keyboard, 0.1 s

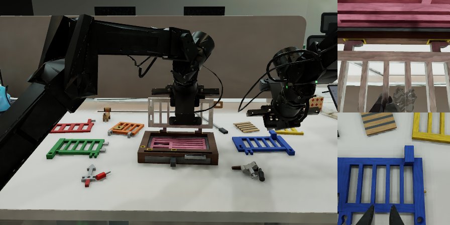R 270 274 685, 0 76 65, 100 -2 2, 18. L 44 239 744, 5 76 65, -100 0 7, 6. Camera 343, 0 32 95, 100 0 0

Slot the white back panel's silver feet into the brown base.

R> x1 L> f1 e1 x6
